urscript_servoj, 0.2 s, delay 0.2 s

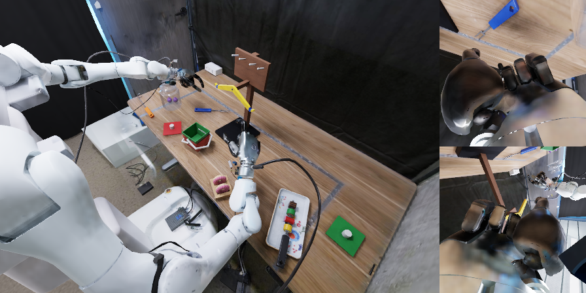R joints -50 -40 -23 -70 -17 56 -18, 520 -108 218, 21 95 -22, -86 7 -50, 61, tips -29 -127 246, -28 -202 247, -5 -142 145, 21 -138 143, 37 -147 131. L joints 36 61 31 -101 -17 37 0, 661 319 143, 32 -60 -74, 70 67 -25, 53, tips -47 136 233, -48 201 231, -20 155 132, 0 156 130, 15 166 116. Camera 142 -497 750, 40 50 -76, 77 -64 -1
servoj([-0.8763, -0.6956, -0.4075, -1.2248, -0.2904, 0.9746, -0.3136]) # right
rq_move(92) # right
set_thumb([-0.029, -0.127, 0.246]) # right
set_index([-0.028, -0.202, 0.247]) # right
set_middle([-0.005, -0.142, 0.145]) # right
set_ring([0.021, -0.138, 0.143]) # right
set_little([0.037, -0.147, 0.131]) # right
servoj([0.6257, 1.0624, 0.5462, -1.7649, -0.3037, 0.6459, 0.0046]) # left
rq_move(113) # left
set_thumb([-0.047, 0.136, 0.233]) # left
set_index([-0.048, 0.201, 0.231]) # left
set_middle([-0.020, 0.155, 0.132]) # left
set_ring([0.000, 0.156, 0.130]) # left
set_little([0.015, 0.166, 0.116]) # left

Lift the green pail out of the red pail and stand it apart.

servoj([-0.6990, -0.6888, -0.3935, -1.1417, -0.8442, 1.1771, -0.5654]) # right
rq_move(137) # right
set_thumb([-0.026, -0.133, 0.246]) # right
set_index([-0.026, -0.194, 0.246]) # right
servoj([0.3082, 0.9011, 0.9711, -1.7555, 0.0810, 1.0492, -0.1209]) # left
rq_move(123) # left
set_thumb([-0.046, 0.138, 0.233]) # left
set_index([-0.047, 0.199, 0.231]) # left
